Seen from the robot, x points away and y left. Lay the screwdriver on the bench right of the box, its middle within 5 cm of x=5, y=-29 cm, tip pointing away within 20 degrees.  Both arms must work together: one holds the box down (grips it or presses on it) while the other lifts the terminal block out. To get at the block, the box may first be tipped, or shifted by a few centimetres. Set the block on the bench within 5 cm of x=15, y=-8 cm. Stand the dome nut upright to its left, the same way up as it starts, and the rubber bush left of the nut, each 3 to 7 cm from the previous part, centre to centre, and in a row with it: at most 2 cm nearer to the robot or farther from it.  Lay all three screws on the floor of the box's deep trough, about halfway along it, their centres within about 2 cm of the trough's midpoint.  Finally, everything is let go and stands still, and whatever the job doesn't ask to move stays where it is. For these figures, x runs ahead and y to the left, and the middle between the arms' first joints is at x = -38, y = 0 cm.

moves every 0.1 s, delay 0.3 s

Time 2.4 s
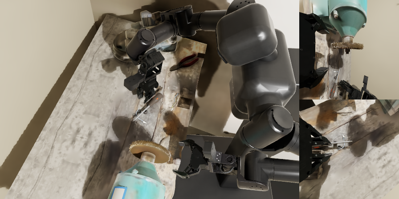C557 R493774427484597483430502571028e540721495 L518761354407526526526498597107e650718326

R507501499506498497500e488476496
R506501498505498497500e488474496
R503499500505498498500
R505501499504498497500
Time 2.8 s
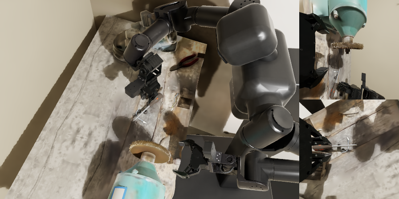C557 R498774427494599492426501567028e533711492 L518761354407526526526498597107e650718326

R506502499504498497500
R504501499503499498500e493483494
Re495485497
R497498502
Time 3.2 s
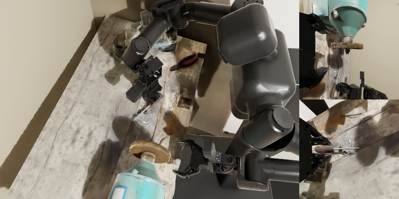C557 R500775426499600498424500565028e529705490 L518761354407526526526498597107e650718326

hold
hold
hold
hold
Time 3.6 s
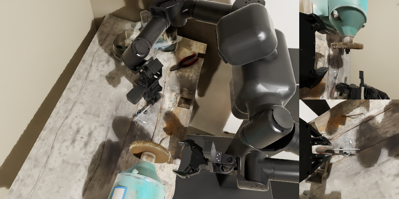C557 R501775426500600500424500565028e528701489 L518761354407526526526498597107e650718326

hold
hold
R500506501
R500512502
